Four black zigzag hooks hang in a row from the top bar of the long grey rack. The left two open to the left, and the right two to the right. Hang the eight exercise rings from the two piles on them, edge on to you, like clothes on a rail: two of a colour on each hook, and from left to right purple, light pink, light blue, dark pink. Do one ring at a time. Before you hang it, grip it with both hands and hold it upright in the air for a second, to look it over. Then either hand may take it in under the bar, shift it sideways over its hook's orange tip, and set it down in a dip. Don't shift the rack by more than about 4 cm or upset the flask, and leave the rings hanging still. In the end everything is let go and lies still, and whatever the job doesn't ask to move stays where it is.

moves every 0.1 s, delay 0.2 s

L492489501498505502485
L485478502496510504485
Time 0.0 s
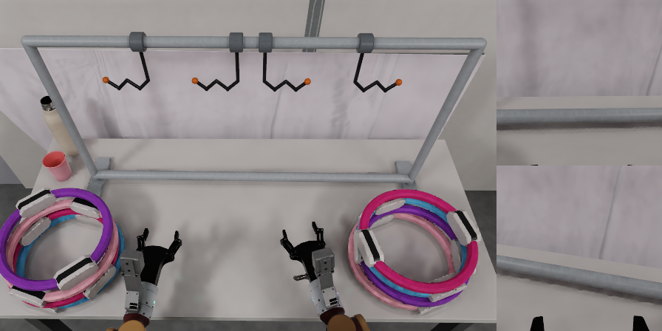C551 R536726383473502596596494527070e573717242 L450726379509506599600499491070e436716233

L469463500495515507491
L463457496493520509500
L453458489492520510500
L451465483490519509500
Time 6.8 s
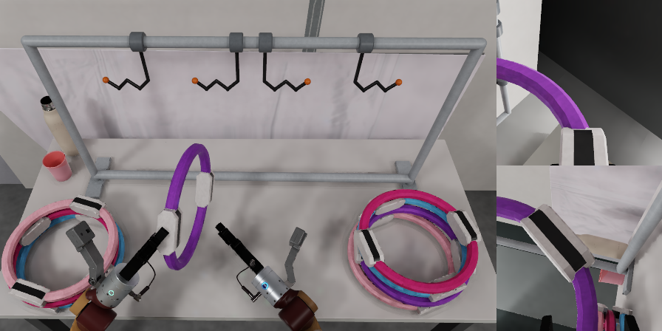C551 R486721379430485570504597524057e564719260 L468670351564433537485442420038e413707246

hold
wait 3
R488500505
R476500510500501499500
R470498512
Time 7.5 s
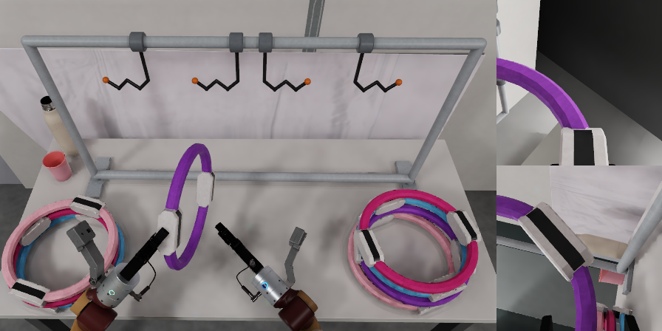C551 R485722380430486570505597524057e562719262 L468670351564432536484442420038e413707246

R472497512e495497523
R480498510e503497522
R485499506
R493500503501500500460
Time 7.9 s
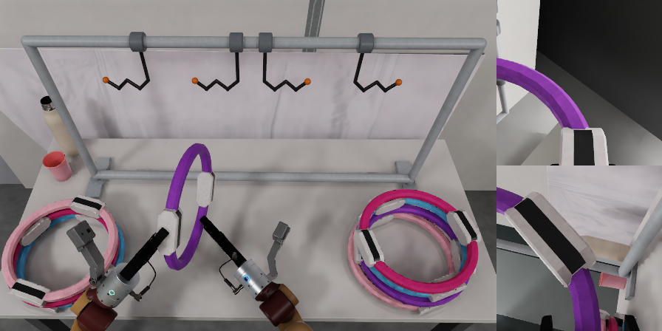C551 R474721384431486571505597524057e559718267 L468670351564432536484442420038e413707246

R497500501500500500460
R499500499500500500460
R499499499500500500474
R499500500500500500478
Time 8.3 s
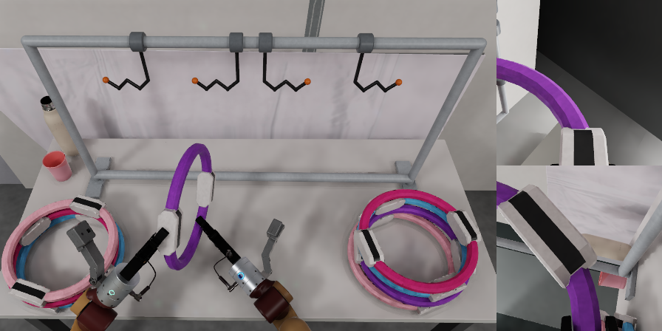C551 R473721385431486571505597525023e559718270 L468670351564432536484442420038e413707246

R499500500500500500478
R500500499500500500478
R500501499
R500501500
R500501500
R500500500
R500500500
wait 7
L500500500500500500522
L500500500500500500522
L500500500500500500519
L499502501
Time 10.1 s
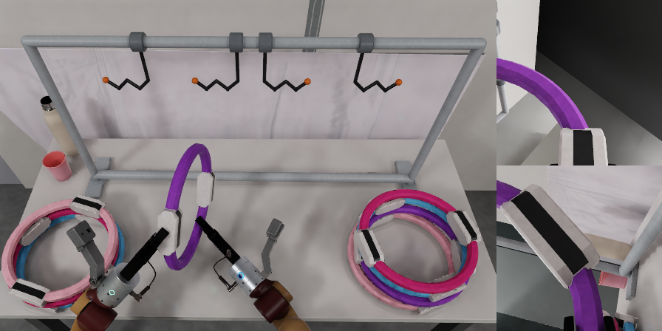C551 R473721385431486571506597524023e559718270 L468669351564432536484442420054e413707246

L499502501
hold
hold
L487505501
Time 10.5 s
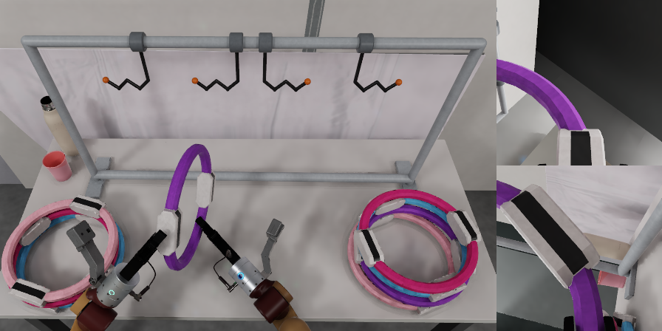C551 R473721385431486571506597525023e559718270 L468670351564432536484442420058e412707246

L473508501
L461517502500495504500
L456525502500491507500
L474526500500484512500
L494523499501478515500
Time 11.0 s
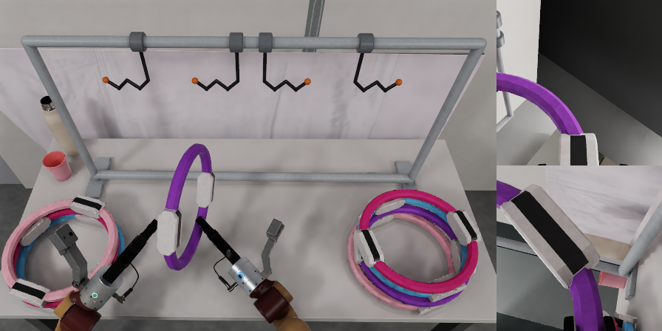C551 R473721385431486571506597525023e559718270 L456674350565433538489443419058e410705244

L508519492503477515500e512501461
L512517489503478515500e517502460
L512515487503478514500
L512514485504478514500
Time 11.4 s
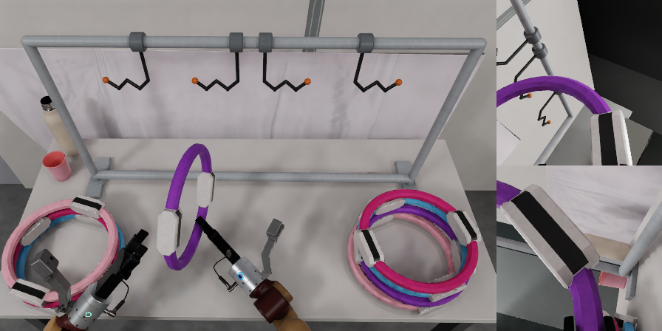C551 R473721385431486571506597525023e559718270 L455684349562448559532448421058e413703230

L512514483504478515500
L511513481503478515500
L509511480503478514500
L508511479503479514500
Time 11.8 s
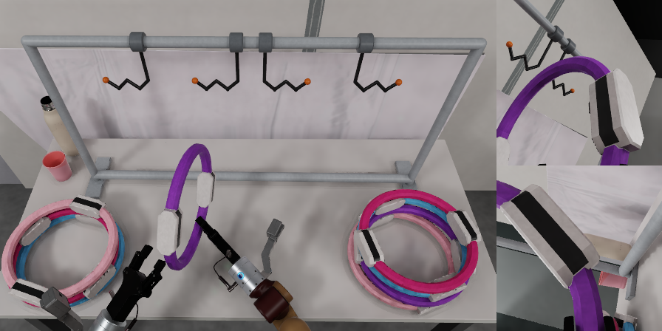C551 R473721385431486571506597525023e559718270 L459690344551458575567464435058e423701215

L507509479502480514500
L505508480502480513500
L505504485502480513500
L505501490502481513500
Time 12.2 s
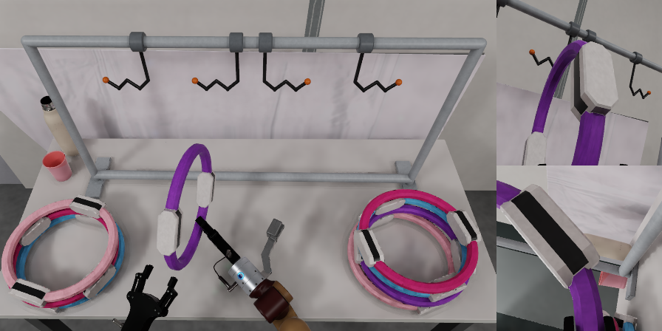C551 R473721385431486571506597525023e559718270 L462693336534464587590485458058e437698202

L506493506502486509500
L507489520501491505500e509513510
L507486526502496502500e490519520
L509488525
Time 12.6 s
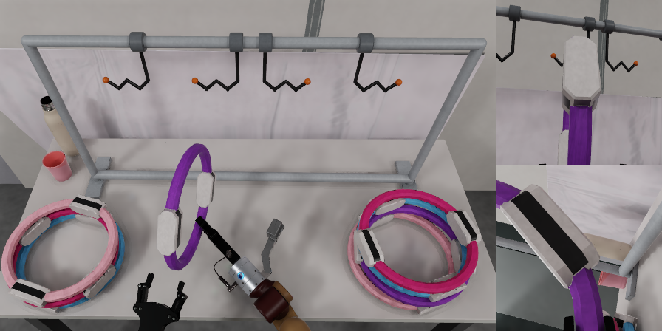C551 R473721385431486571506597525023e559718270 L464692338519467593598500479058e450699199

L507492519
L504494514e489509514
L502498507499499500460e488504508
L503500502500500500460
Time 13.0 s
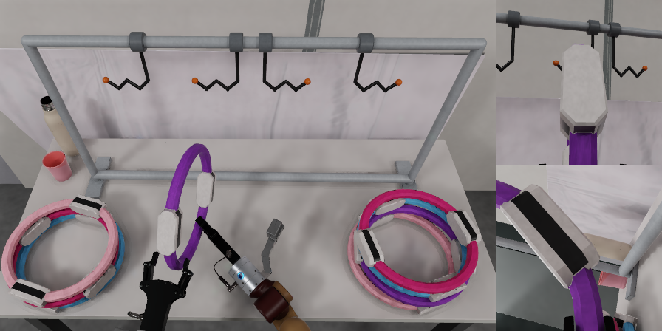C551 R473721385431486571506597525023e559718270 L466689346519466592598500480058e447704205

L502500500500501500460
L501501500500501500473
L501501500500500500479
L501500500500500500479
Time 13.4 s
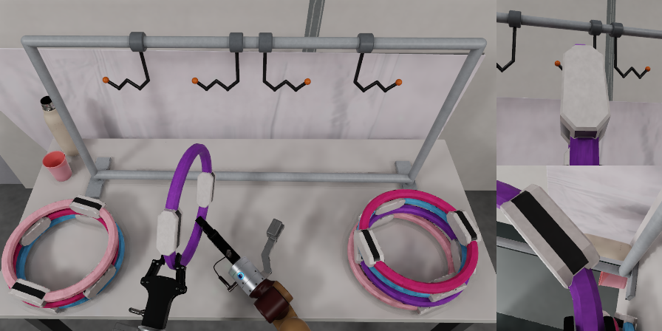C551 R473721385431486571506597525023e559718270 L466688347519466592598500480022e445705207

L501500500500500500479
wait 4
R499500500500500500522
R499500500500500500522
R499501500500500500519
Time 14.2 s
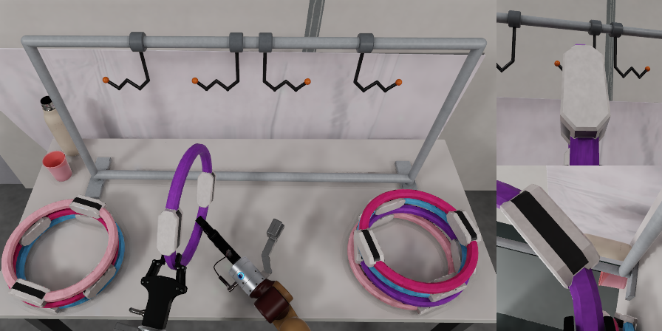C551 R473721385431486571506597525024e559718270 L467689347519466592598500480022e445705207

R500502499500500500505 L499498500
R500502500 L499498500
R500502500 L499498500
R500502500 L499499500
